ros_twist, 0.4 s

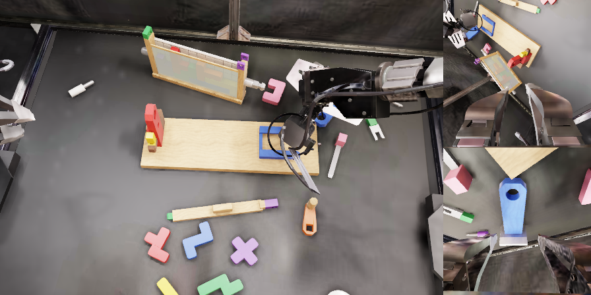R 276 -211 61, 52 -30 -80, 53 85 3, 56. L 32 230 287, 40 -46 -79, -36 71 -60, 21. Camera -168 -42 699, 42 5 -90, 11 -99 -1

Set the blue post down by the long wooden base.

right_twist: {linear: {x: 0.004, y: -0.005, z: -0.006}, angular: {x: -0.02, y: 0.01, z: -0.03}}
right_gripper: {position: 0.056}
left_twist: {linear: {x: 0.000, y: 0.000, z: 0.000}, angular: {x: 0.00, y: 0.00, z: 0.00}}
left_gripper: {position: 0.022}
